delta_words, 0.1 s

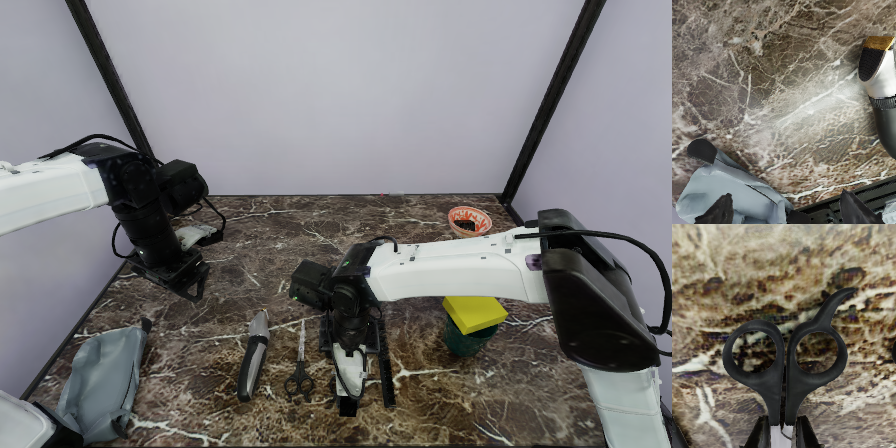R 14 560 266, -5 100 0, -100 -5 3, 15. L -280 430 328, -1 100 -1, 89 0 -45, 63. Camera 581, -1 65 76, 100 1 0

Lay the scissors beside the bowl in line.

R right 0 open 17 L right 0 open 1
